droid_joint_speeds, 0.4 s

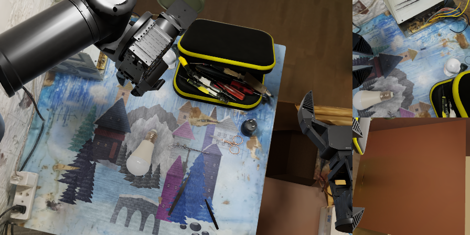R joints 18 -8 -3 -137 -8 37 5, 482 -236 255, 97 12 -22, 13 -99 2, 94. L joints -89 25 -98 -68 165 76 88, 458 165 195, 0 26 -97, -50 -84 -22, 17. Camera 190 35 1000, 25 3 -97, 12 -99 0

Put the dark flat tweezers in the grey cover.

[0.00, 0.00, 0.00, 0.00, 0.00, 0.00, 0.00, 0.00, -0.28, 0.13, -0.49, -1.55, 0.04, -1.67, -0.03, 0.76]
